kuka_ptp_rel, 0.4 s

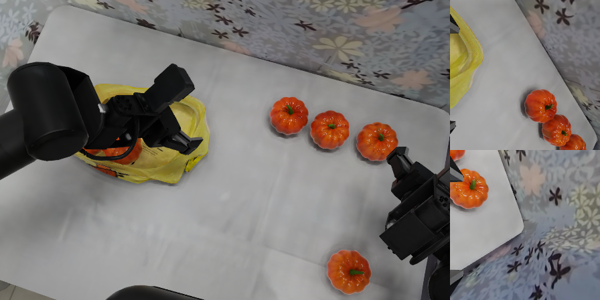R joints 10 -23 -3 -133 -75 53 -74, 400 -291 174, 64 -30 -71, -42 -91 0, 95. L joints -11 55 -27 -129 56 63 7, 379 162 123, 43 -41 -81, -69 -73 0, 95. Camera 157 16 850, 25 8 -97, 29 -96 0

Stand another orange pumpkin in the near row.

R: GRIP(95.8)
L: PTP_REL {A1 28.29, A2 19.68, A3 18.97, A4 -1.31, A5 0.84, A6 -17.13, A7 -7.72}
L: GRIP(96.1)
